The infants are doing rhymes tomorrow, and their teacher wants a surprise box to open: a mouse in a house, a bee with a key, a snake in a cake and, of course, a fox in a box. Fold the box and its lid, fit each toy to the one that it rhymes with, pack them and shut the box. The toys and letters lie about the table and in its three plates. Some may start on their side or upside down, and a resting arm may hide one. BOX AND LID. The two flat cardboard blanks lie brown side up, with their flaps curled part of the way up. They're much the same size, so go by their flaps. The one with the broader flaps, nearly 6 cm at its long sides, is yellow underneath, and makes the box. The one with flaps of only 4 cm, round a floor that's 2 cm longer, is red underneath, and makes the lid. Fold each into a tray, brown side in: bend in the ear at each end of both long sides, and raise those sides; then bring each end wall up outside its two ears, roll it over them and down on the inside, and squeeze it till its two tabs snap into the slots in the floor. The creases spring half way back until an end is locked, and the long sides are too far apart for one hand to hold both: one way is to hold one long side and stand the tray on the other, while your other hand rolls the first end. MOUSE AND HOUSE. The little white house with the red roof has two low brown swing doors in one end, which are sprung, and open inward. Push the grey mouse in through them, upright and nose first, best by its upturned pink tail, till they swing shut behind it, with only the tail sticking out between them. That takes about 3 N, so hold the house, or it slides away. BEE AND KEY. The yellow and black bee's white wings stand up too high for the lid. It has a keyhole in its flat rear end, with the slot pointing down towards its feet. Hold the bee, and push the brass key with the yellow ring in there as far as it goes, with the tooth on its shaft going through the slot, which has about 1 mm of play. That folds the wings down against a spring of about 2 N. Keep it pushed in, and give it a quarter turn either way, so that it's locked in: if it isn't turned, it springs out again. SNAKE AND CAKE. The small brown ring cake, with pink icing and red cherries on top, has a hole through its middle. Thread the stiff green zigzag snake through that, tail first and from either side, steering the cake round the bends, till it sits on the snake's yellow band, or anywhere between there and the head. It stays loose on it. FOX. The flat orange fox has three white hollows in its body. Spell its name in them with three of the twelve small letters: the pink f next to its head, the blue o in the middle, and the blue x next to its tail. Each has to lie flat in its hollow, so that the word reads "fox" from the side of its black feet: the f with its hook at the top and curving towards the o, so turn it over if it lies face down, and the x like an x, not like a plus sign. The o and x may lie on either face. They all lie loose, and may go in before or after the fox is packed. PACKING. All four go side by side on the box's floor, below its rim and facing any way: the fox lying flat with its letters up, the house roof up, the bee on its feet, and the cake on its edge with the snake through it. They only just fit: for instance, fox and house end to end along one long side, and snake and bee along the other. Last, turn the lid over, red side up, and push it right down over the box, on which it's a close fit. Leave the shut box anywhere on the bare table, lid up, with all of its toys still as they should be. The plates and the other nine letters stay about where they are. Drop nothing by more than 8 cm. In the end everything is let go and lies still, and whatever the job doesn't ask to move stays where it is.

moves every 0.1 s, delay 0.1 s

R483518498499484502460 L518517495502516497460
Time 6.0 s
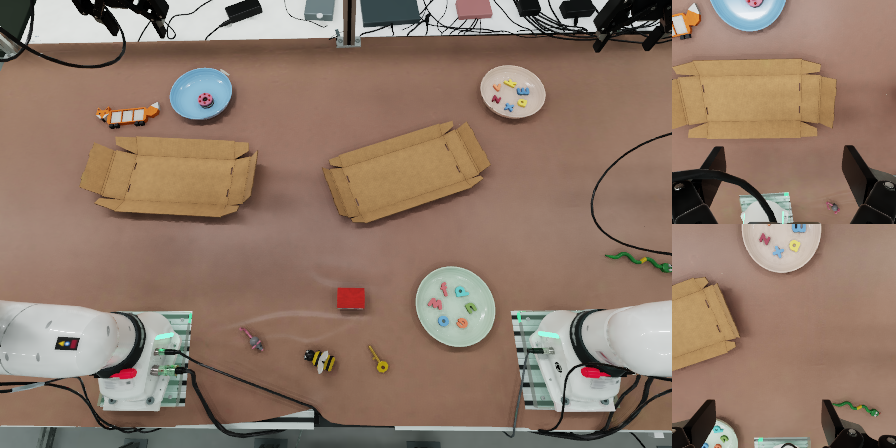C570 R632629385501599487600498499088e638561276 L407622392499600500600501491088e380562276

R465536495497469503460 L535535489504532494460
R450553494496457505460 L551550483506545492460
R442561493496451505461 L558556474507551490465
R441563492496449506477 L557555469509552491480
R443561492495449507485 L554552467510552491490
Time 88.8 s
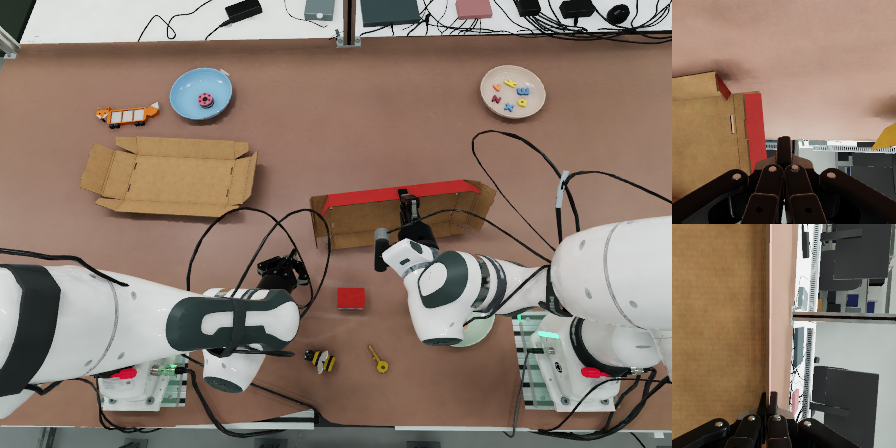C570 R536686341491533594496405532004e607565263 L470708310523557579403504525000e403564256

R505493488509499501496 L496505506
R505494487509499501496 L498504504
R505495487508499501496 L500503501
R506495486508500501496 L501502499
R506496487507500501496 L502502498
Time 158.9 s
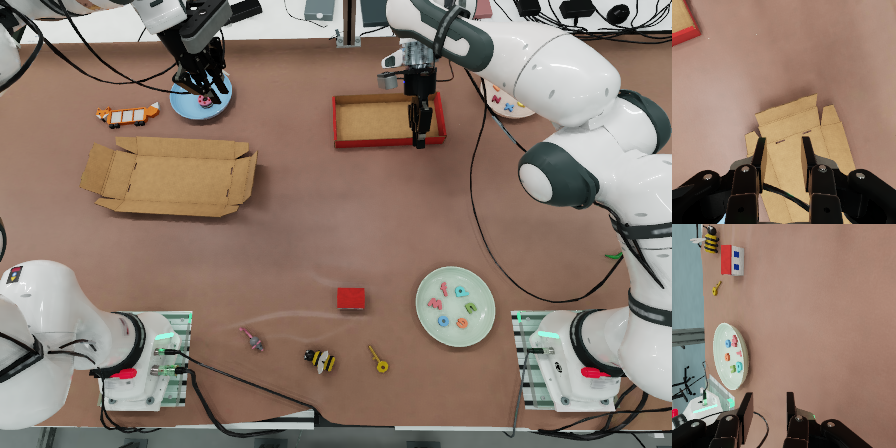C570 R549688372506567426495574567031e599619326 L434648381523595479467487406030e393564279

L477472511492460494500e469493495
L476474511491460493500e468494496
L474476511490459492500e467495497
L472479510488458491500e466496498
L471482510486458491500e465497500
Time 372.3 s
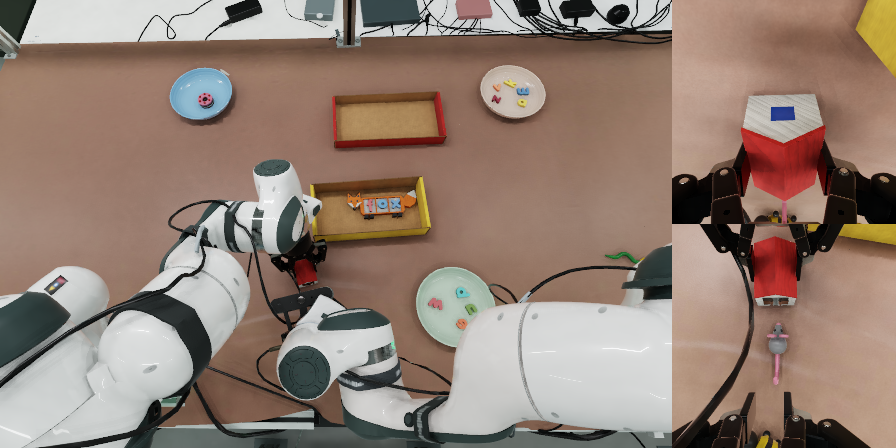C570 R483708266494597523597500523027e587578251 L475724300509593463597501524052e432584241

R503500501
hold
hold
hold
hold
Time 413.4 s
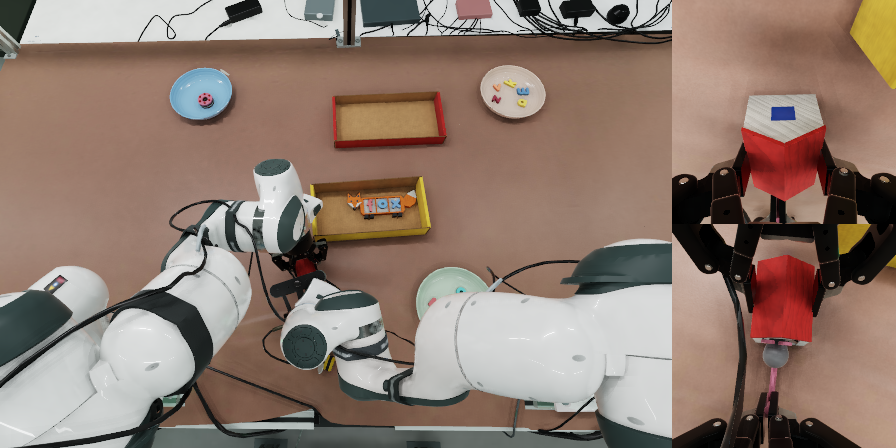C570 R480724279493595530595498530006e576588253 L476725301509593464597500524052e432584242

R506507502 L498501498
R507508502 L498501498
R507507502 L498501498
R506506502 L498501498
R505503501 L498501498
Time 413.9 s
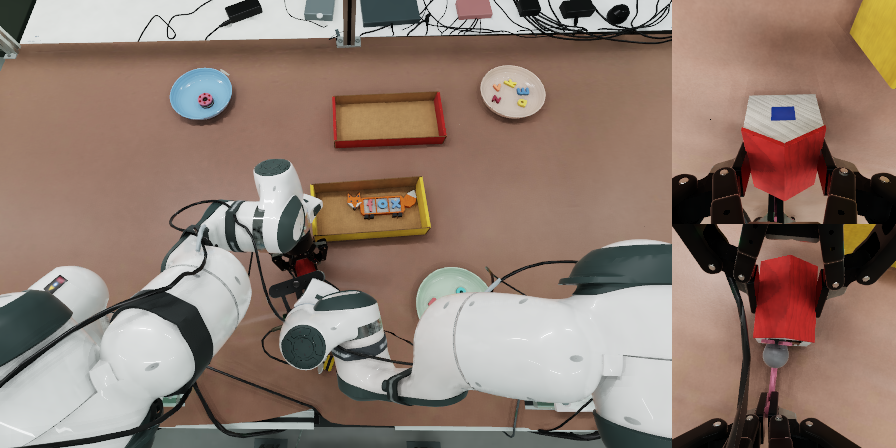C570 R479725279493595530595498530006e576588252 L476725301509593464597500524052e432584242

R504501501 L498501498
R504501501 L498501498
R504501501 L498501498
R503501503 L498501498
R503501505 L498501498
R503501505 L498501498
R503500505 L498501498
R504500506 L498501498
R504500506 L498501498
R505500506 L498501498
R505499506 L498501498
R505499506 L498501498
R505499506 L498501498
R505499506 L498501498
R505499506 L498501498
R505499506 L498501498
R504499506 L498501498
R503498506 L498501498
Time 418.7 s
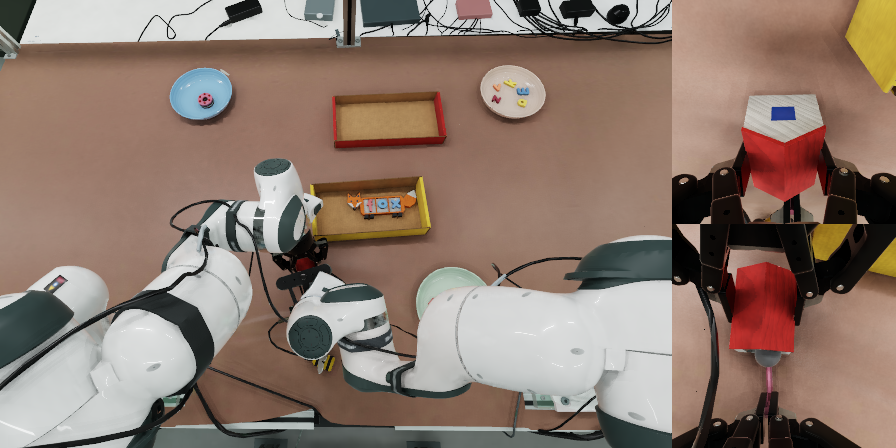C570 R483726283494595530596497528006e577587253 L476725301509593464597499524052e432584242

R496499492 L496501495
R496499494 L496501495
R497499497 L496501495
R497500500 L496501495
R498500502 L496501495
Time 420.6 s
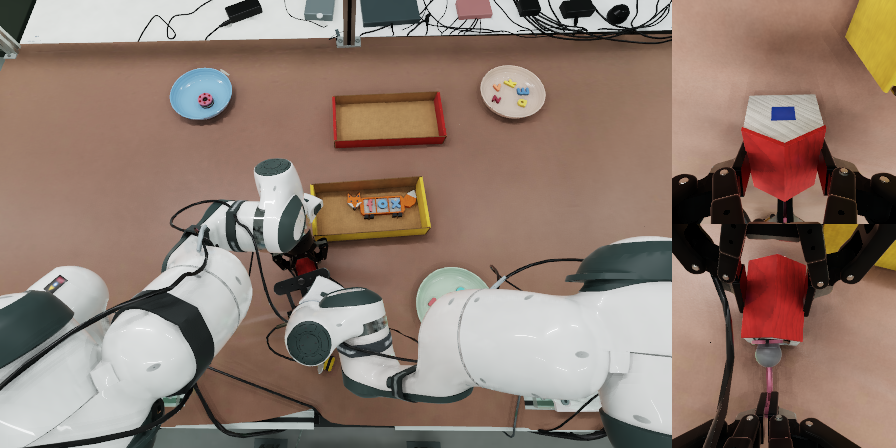C570 R482725281493595530596498529006e577587253 L476725301509593464597499524052e432584242

R501503503500504501494 L496501495
R502503503500505502494 L496501495
R503503503500505502494 L496501495
R503503503499504501494 L496501495
R504502504499503501494 L496501495
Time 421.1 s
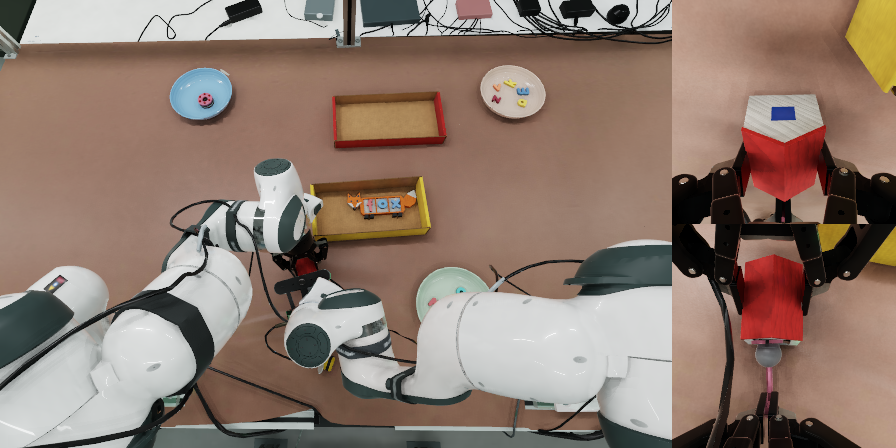C570 R481725281493595530597499525006e577588252 L476725301509593464597499524052e432584242

R504502504 L496501495
R504502503 L496501495
R504502503 L496501495
R504502503 L496501495
R504502503 L496501495
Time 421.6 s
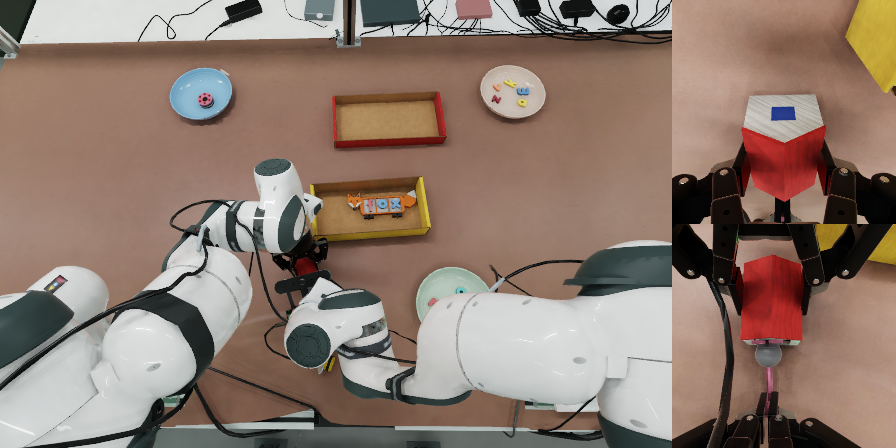C570 R481725281493595531597500524006e577588252 L476725301509593464597499524052e432585242

R505502503 L496501495
R505502503 L496501495
R505502503 L496501495
R505502503 L496501495
R505502503 L496501495
R505502503 L496501495
R505502503 L496501495
R505502503 L496501495
R505502503 L496501495
R505502503 L496501495
R505503504 L496501495
R505503504 L496501495
R505503505 L496501495
R505504506 L496501495
R505504507 L496501495
R505504508 L496501495
R505504508 L496501495
R505503509 L496501495
R504503510 L496501495
R504503511 L496501495
R504503511 L496501494
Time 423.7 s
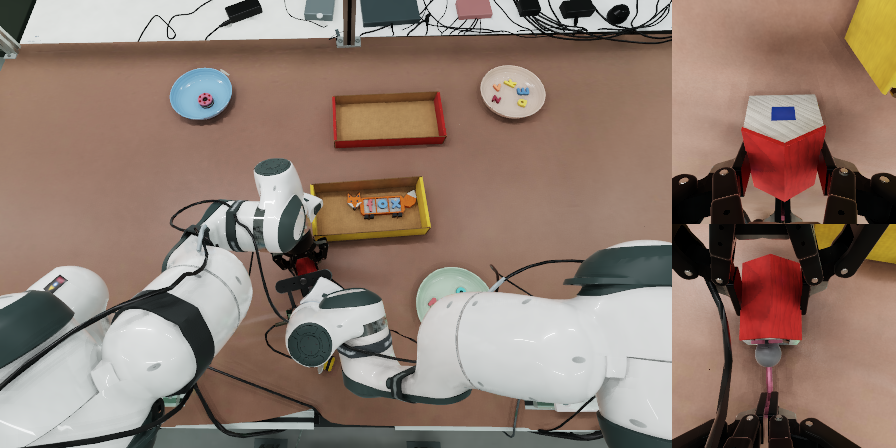C570 R481725281492595530597501523006e577588252 L476725301509593465597499524052e432585242

R504503510 L496501494
R504503510 L496501494
R504503510 L496501494
R504503509 L496501493
R504503509 L496501493
R504503509 L496501493
R504503509 L496501493
R504503509 L496501493
R504503509 L496501493
R504503509 L496501493
R504503509 L496501493
R504503509 L496501493
R504503509 L496501493
R504503509 L496501493
R505503505 L496501493
R506503502 L496501493
R507503498 L496501493
R508503494 L496501493
R508503494 L496501493
R509502491 L496501493
R509502488 L496501493
R508501486 L496501493
R505500486 L496501493
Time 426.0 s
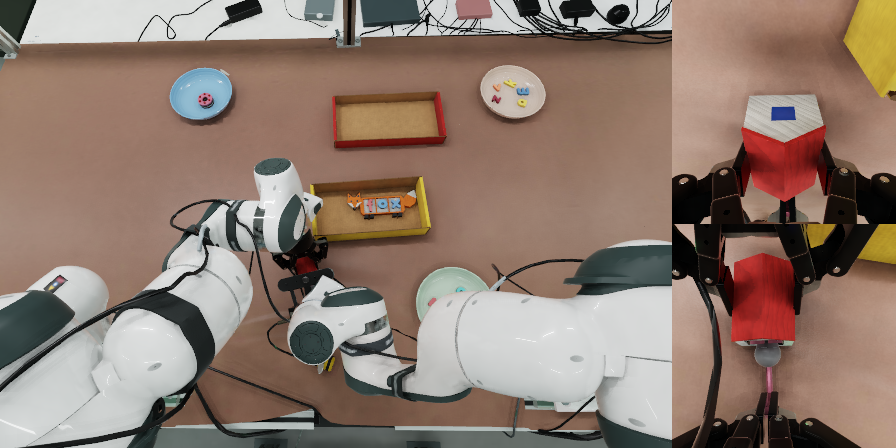C570 R482726282493595531597500522006e577588252 L476725302510593465597499524052e432585242

R504499487 L496501493
R503499488 L496501493
R503499489 L496501493
R503499489 L496501493
R503499489 L496501493
R503499489 L496501493
R503499489 L496501493
R503499489 L496501493
R503499489 L496501493
R502499491 L496501493
R501497494 L496501493
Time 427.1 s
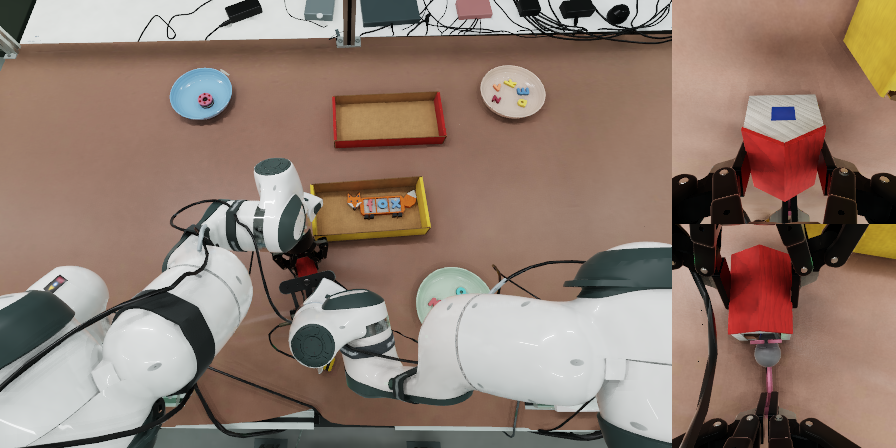C570 R483727280493595531597500523006e577588252 L476725302510593465597499524052e432585242

R501497499 L496501493
R501496501 L496501493
R501497501 L496501493
R501497501 L496501493
R501498502 L496501493
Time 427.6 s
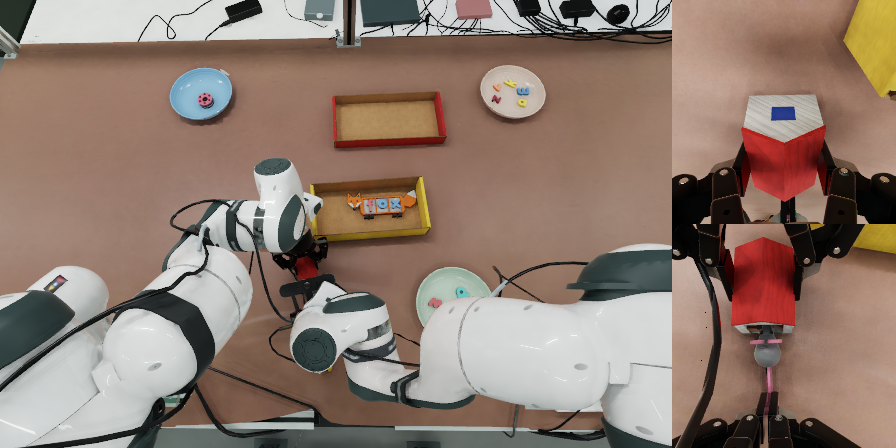C570 R483726279492595530597500523006e577587251 L476725302510593465597499524052e432585242

L496501493
R501501502 L496501493
R501502502 L496501493
R501502501 L496501493
L496501493
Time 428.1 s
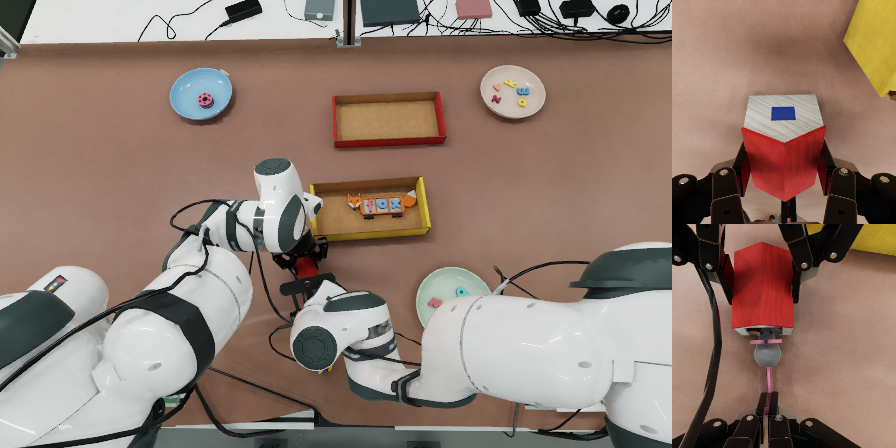C570 R483725279492595530597501523006e578587251 L476725302510593465597499524052e432585242

R500502499 L496501493
R500502498 L496501493
R500502498 L496501493
L496501493
L496501493
L496501493
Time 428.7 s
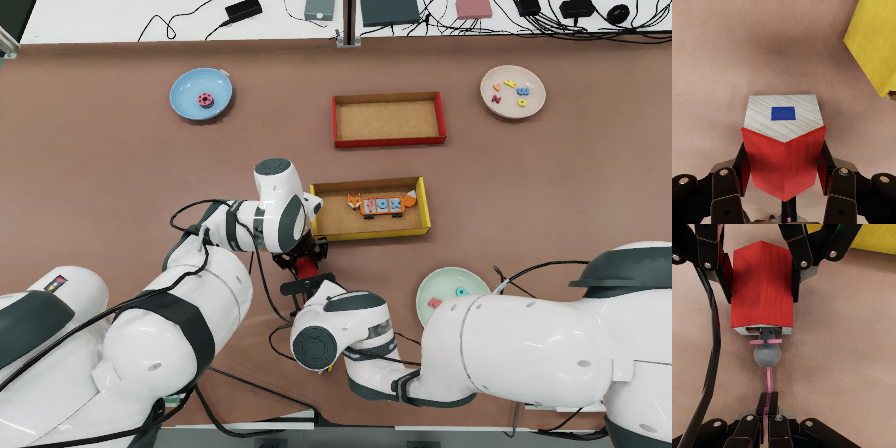C570 R483726279492595530597501523006e578587252 L476725302510593465597499524052e432585242

L496501493
L496501493
L496501493
L496501493
L496501493
L496501493
L496501493
L496501493
R498500500 L496501493
R497500500 L496501493
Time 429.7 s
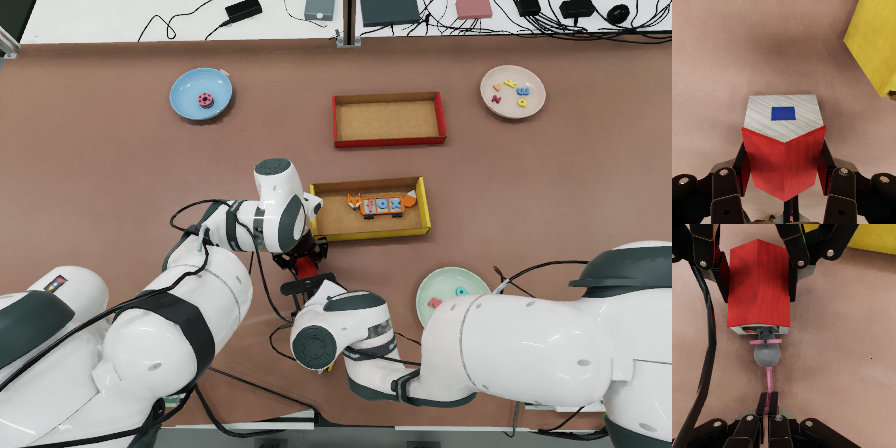C570 R484726279493595530597500523006e578587252 L476725302510593465597499524052e432585242

R497500500 L496501493
R497500500 L496501493
R497500502 L496501493
R496500504 L496501493
R496500506 L496501493
R495500507 L496501493
R495499508 L496501493
R494499508 L496501493
R493499508 L496501493
R492499507 L496501493
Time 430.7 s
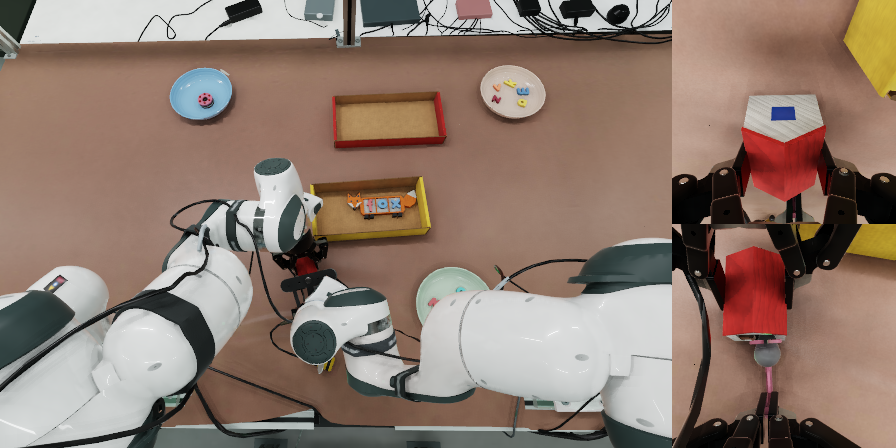C570 R484726281494595530597499523006e577587252 L476725302510593465597499524052e432585242

R492499508 L496501493
R492499509 L496501493
R492499509 L496501493
R493499509 L496501493
R493499509 L496501493
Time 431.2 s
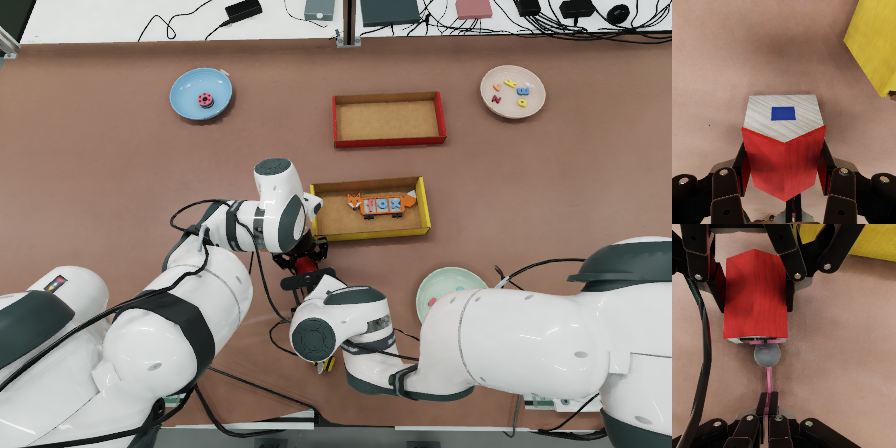C570 R484726282494595529597500522006e577587253 L476725302510593465597499524052e432585242

R493499509 L496501493
R493499509 L496501493
R493499509 L496501493
R493499509 L496501493
R493499509 L496501493
R493499509 L496501493
R493499509 L496501493
R493499509 L496501493
R493499509 L496501493
R493499509 L496501493
R494499506 L496501493
R495499503 L496501493
R495499501 L496501493
R496499499 L496501493
R497499496 L496501493
R498499494 L496501493
R498499494 L496501493
R499499494 L496501493
R499499494 L496501493
R499499494 L496501493
R499499494 L496501493
R499499494 L496501493
R500499495 L496501493
R500499496 L496501493
R500499497 L496501493
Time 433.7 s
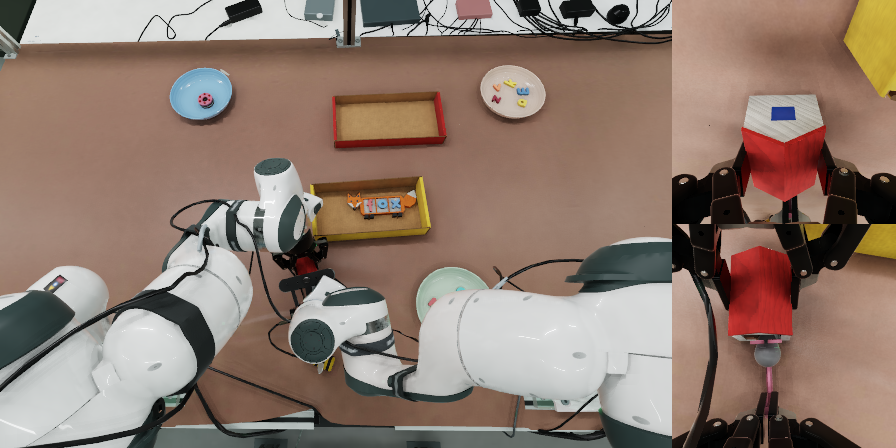C570 R483726281493596529597500523006e577587253 L476725302510593465597499524052e432585242

R500498498 L496501493
R500498500 L496501493
R500498501 L496501493
R500498502 L496501493
R500498502 L496501493
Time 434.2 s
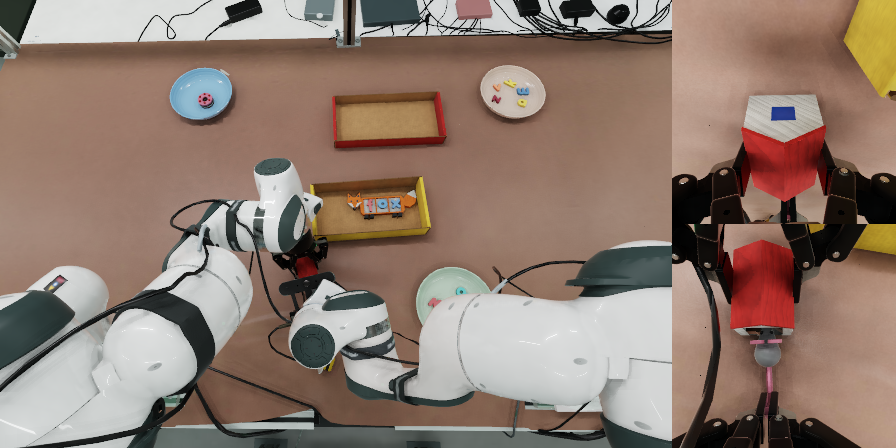C570 R483726279493595529597500523006e577587252 L476725302510593465597499524052e432585242

R500498503 L496501493
R500498503 L496501493
R500498502 L496501493
R500499502 L496501493
L496501493
L496501493
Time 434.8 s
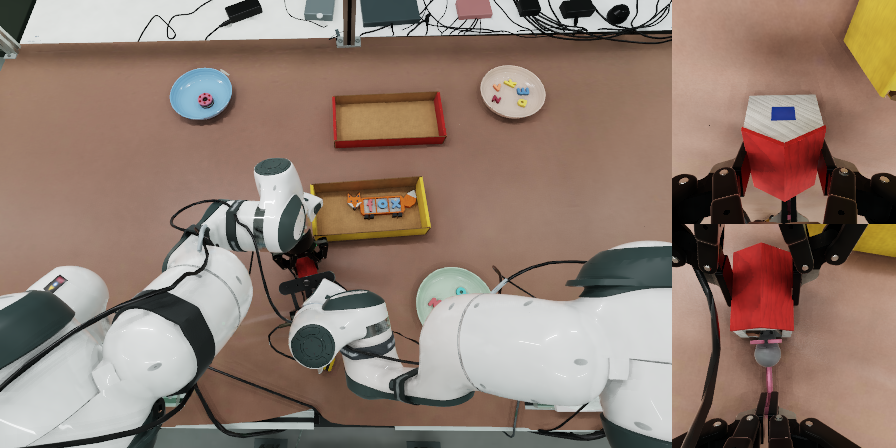C570 R483726280493595530597500523006e577587252 L476725302509593465597499524052e432585242

L496501493
L496501493
L496501493
R500499500500497499494 L496501493
R500499500500494498494 L496501493
R500499500500491497494 L496501493
R500499499500489497494 L496501493
R500499501500492497494 L496501493
R499499503499494498494 L496501493
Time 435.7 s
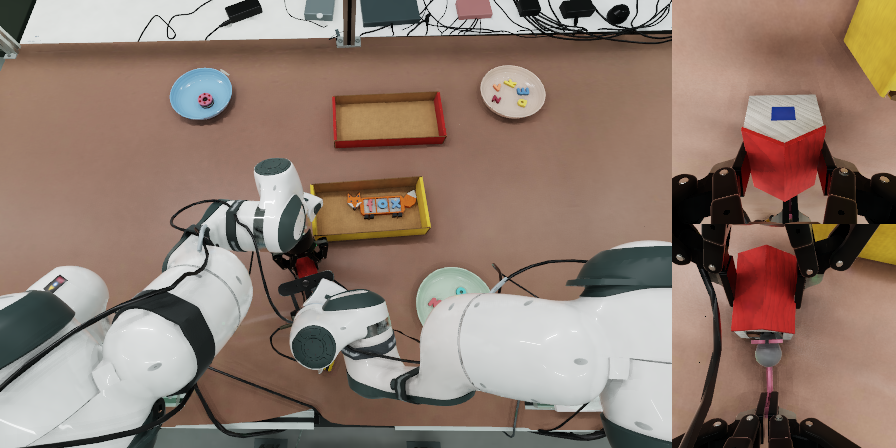C570 R484726281493595531596498528006e577587252 L476725302509593465597499524052e432585242

R499498505499496498494 L496501493
R499498506499497499494 L496501493
R500499507 L496501493
R500499509499499499494 L496501493
R500499507 L496501493
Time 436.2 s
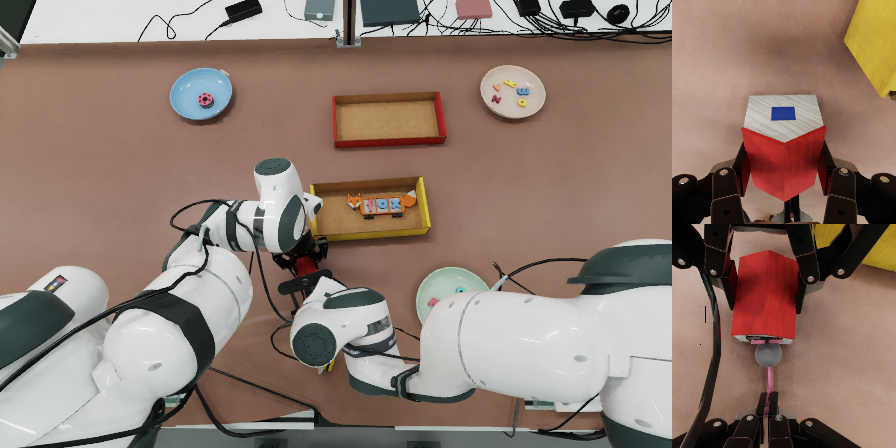C570 R484726282493595531596498529006e577587252 L476725302509593465597499524052e432585242

R501499506 L496501493
R501500505 L496501493
R501500505 L496501493
R501500505 L496501493
R501500505 L496501493
R501500505 L496501493
R501500504 L496501493
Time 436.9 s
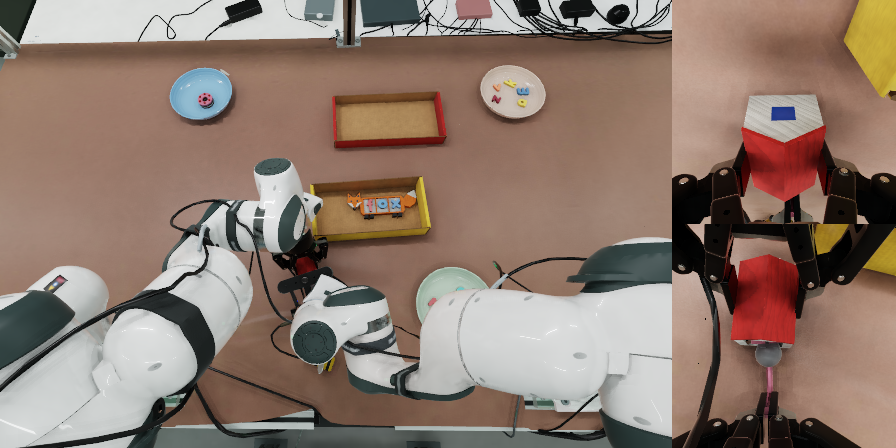C570 R483726283493595531595497530006e577587253 L476725302509593465597499524052e432585242

R501500502 L496501493
L496501493
L496501493
R502500498 L496501493
R502500498 L496501493
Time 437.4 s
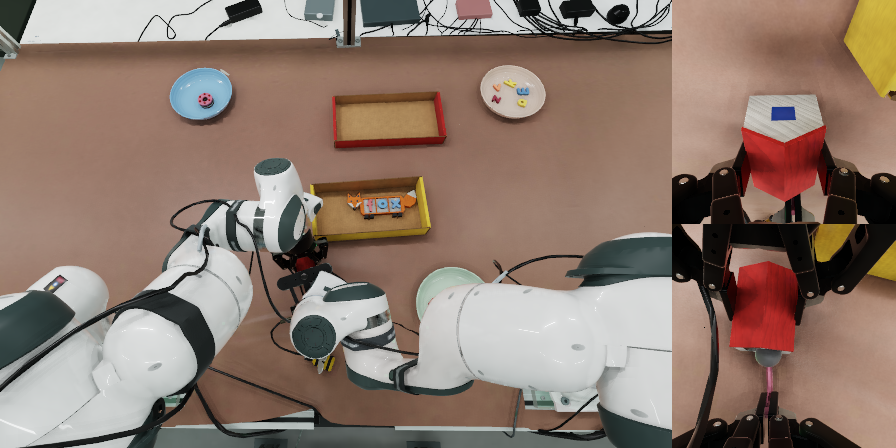C570 R483726284493595531595497531006e577587254 L476725302510593465597499524052e432585242

R502500498 L496501493
R502500498 L496501493
R502500498 L496501493
R502501498 L496501493
R501501498 L496501493
R499500499499503500494 L496501493
R496500500499506500494 L496501493
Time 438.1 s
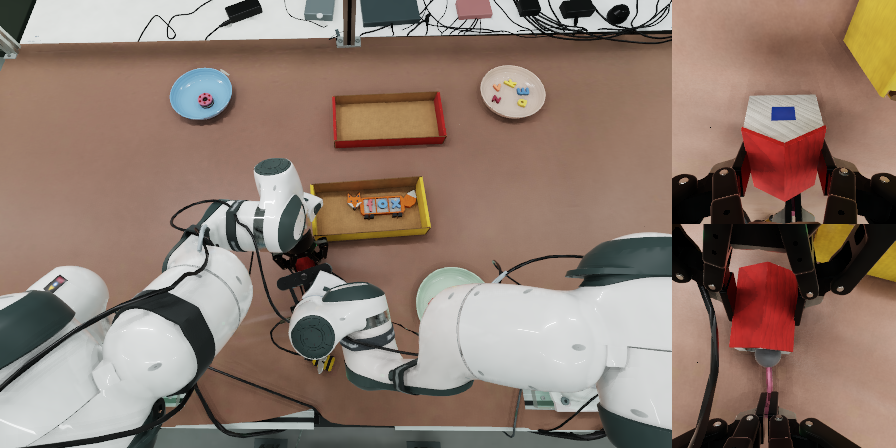C570 R483725284493595531595497530006e577587254 L476725302510593465597499524052e432585242

R494500501499507501494 L496501493
R491500503500508501494 L496501493
R490502507501507502494 L495501494
R489503510501506502494 L495501494
R489503513501505502494 L495501494
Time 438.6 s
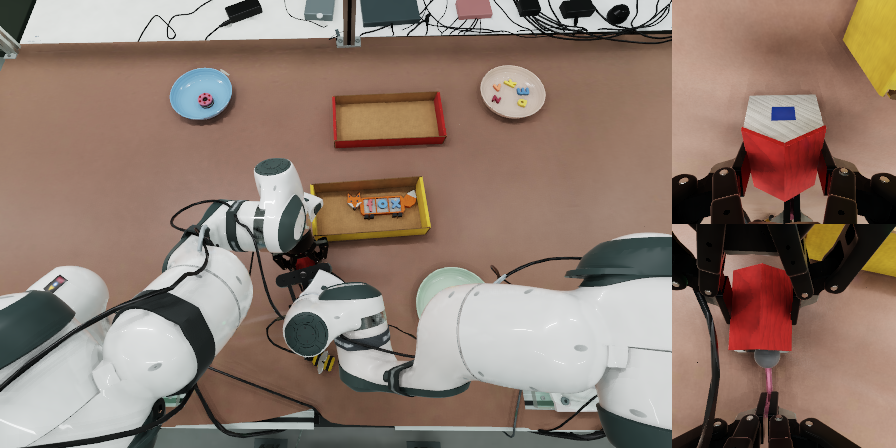C570 R483725284496596529597496525006e577587254 L476725302510593465597499524052e432585242

R488504516501504502494 L495501494
R488504518502503502494 L495501494
R489505520502503502494 L495501494
R490505518502502502494 L495501494
R491506517 L495501494
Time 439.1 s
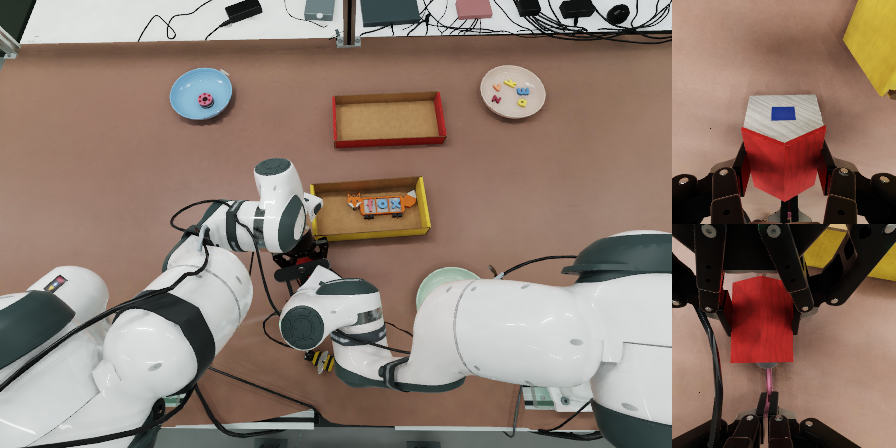C570 R482724286496596529598497522006e576588255 L476725302510593465597499524052e432585242

R490506516 L495501494
R491507514 L495501493
R492507512 L495501493
R493507508 L495501493
R493507504 L495501494
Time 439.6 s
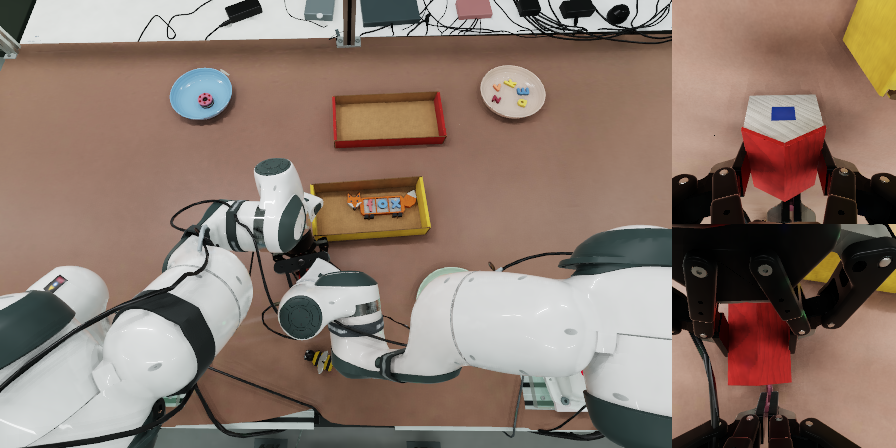C570 R481724290496596529598498520006e576588256 L476725302510593465597499525052e432585242

R493507501 L495501494
R493507500 L495501494
R494506500 L495501494
R494505500 L495501494
R496504500 L495501494
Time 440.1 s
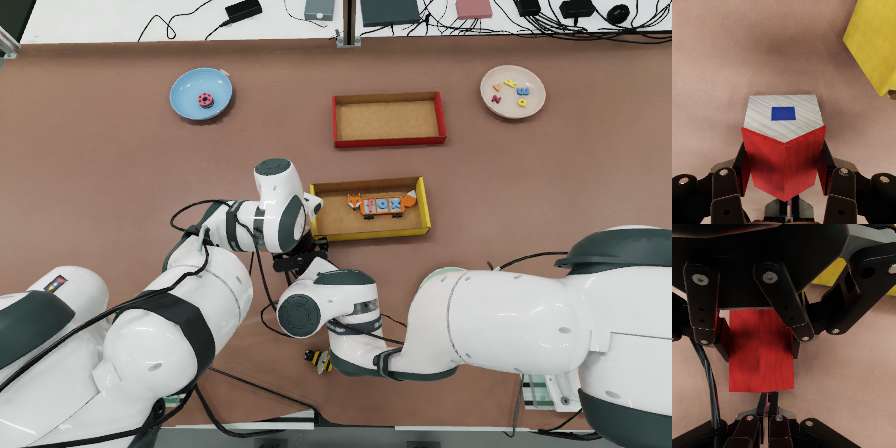C570 R480725291496595530598498520006e575589257 L476725302510593465597499525052e432585242

R497504500 L495501494
R498504501 L495501494
R499503501 L495501494
R500503501 L495501494
R500503501 L495501494
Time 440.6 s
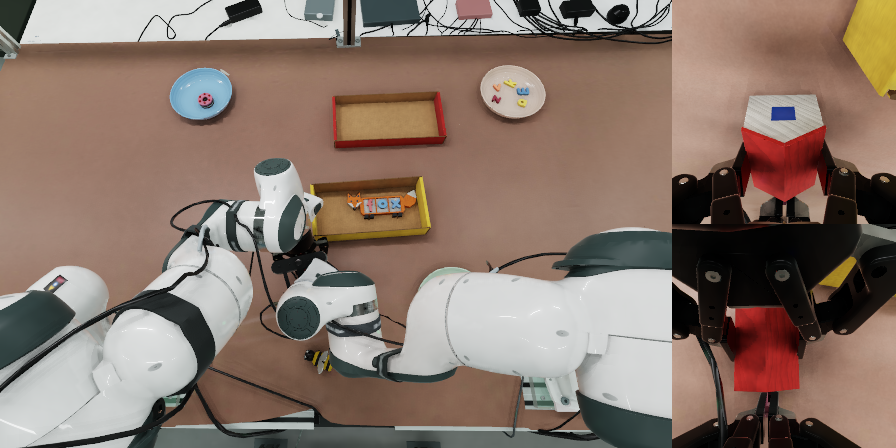C570 R479725291496595530598498521006e575590256 L476725302510593465597499525052e432585242

R500503501 L495501494
R500503501 L495501494
R500503501 L495501494
R500503501 L495501494
R500503501 L495501494
R500502502 L495501494
R500502502 L495501494
R500502502500501500516 L495501494
R500502502500501500516 L495501494
R500502502500501500516 L495501494
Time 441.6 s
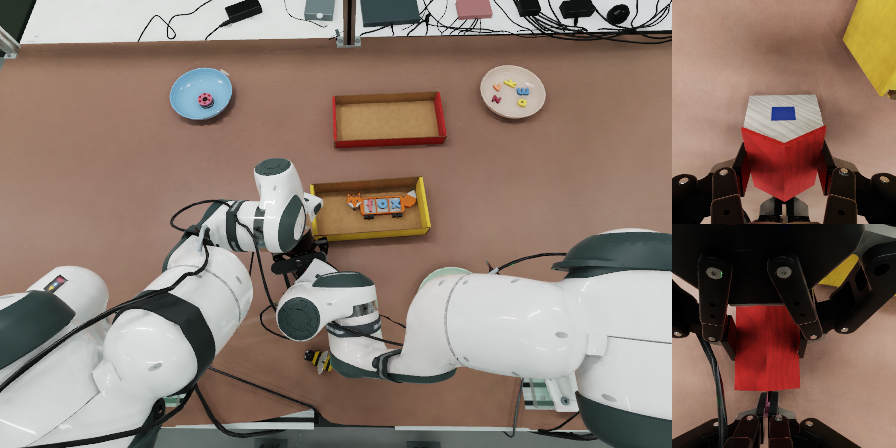C570 R479725291496595530598498521006e575590256 L476725302510593465597499524052e432585242

L495501494
R498494500 L495501494
R498492499 L495501494
R499492499 L495501494
R502494499 L495501494
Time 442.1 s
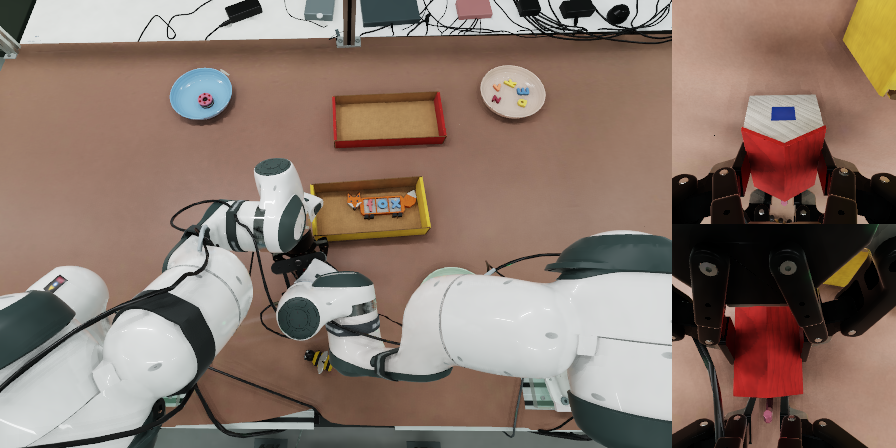C570 R479727291495595531598498521022e574591256 L476725302510593465597499524052e432585242

R504496499 L495501494
R505496499 L495501494
R505497499 L495501494
R507496489 L495501494
R508497480 L495501494
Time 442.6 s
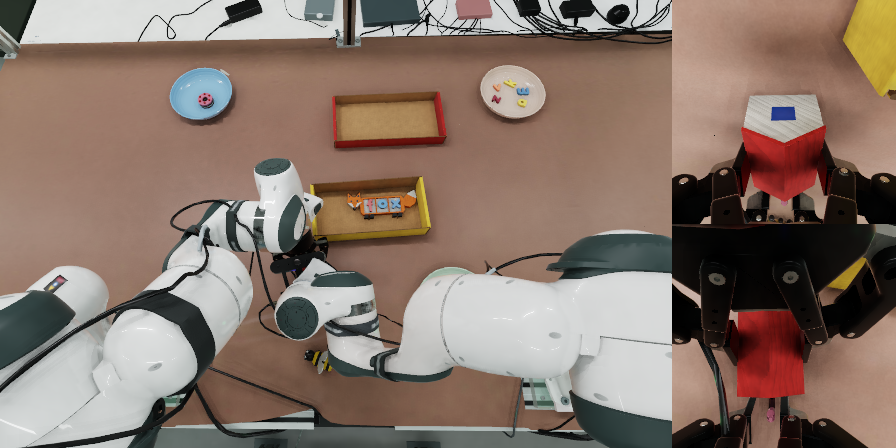C570 R478726291495595531598498521022e574591256 L476725302510593465597499524052e432585242

R511494472 L495501494
R513491468 L495501494
R519479465 L495501494
R523468464 L495501494
R528458463 L495501494
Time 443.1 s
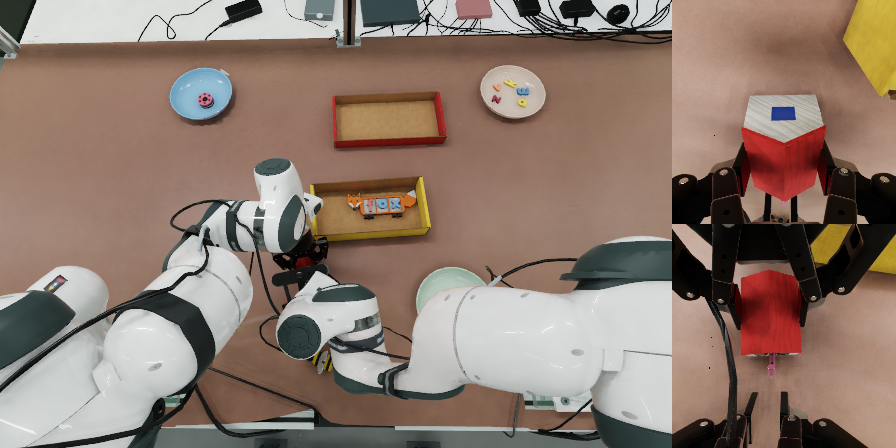C570 R481722282496595530598498520022e577587253 L476725302510593465597499524052e432585242

R531453462 L495501494
R525465473 L495501494
R518480485 L495501494
R511494496 L495501494
R506503502 L495501494
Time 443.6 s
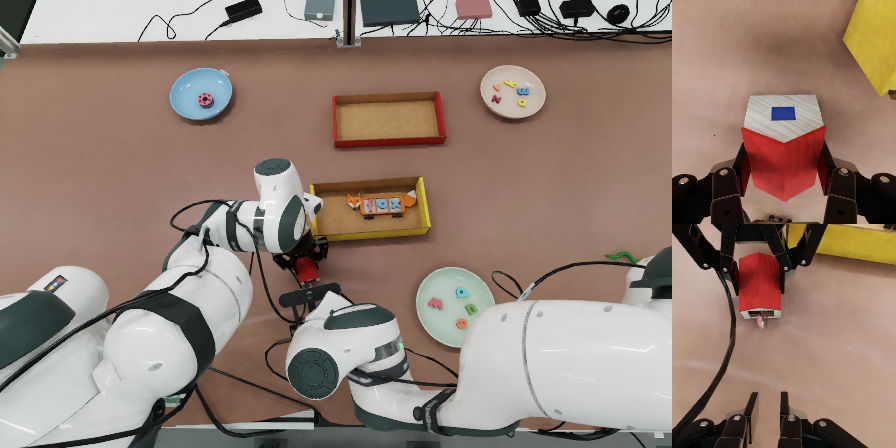C570 R488709271496595530598498520022e588577251 L476725302510593465597499524052e432585242

R503505502 L495501494
R500504501 L495501494
R497502499 L495501494
R496501499 L495501494
R496501499 L495501494
